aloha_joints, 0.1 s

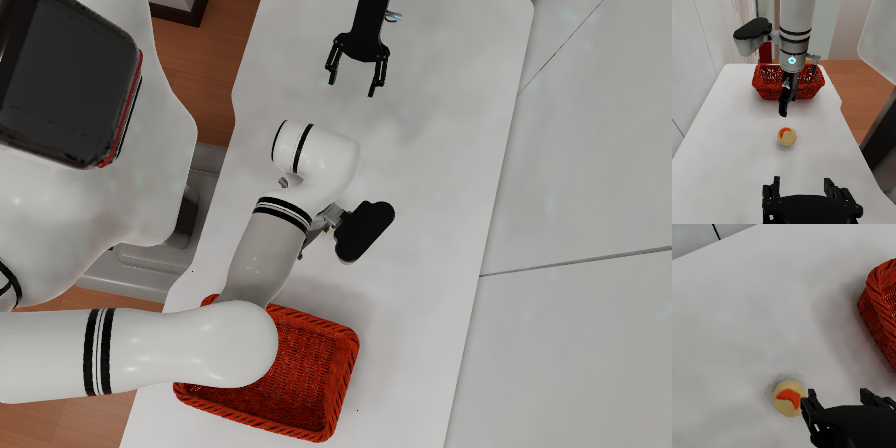R joints 88 114 -142 -65 73 90 112, 254 -18 106, -1 -17 -98, -49 -86 16, 62. L joints -25 -69 -68 -51 -122 94 290, 267 247 187, -7 -70 -71, -99 10 0, 62. Camera 320 -104 892, -4 16 -99, 97 23 0
[-0.440, -1.208, -1.187, -0.898, -2.136, 1.636, 5.070, 0.99, 1.533, 1.984, -2.484, -1.136, 1.276, 1.564, 1.956, 0.99]

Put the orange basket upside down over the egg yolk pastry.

[-0.440, -1.208, -1.187, -0.898, -2.136, 1.636, 5.070, 1.00, 1.550, 1.968, -2.533, -1.142, 1.318, 1.655, 1.779, 1.00]
